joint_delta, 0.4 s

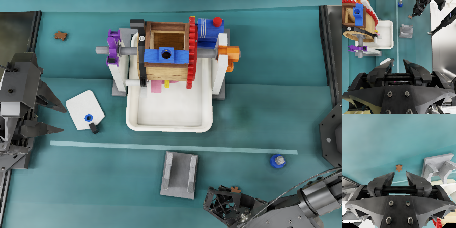R joints 31 18 16 -11 66 -37, -153 -139 54, 25 -6 -97, 31 95 2, 38. L joints -10 -44 41 5 58 -11, -23 219 252, -1 -57 -82, -100 1 0, 32. Camera -176 0 785, 30 2 -95, 3 -100 -1

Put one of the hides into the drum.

R493517534495457504499 L500500500500500500501
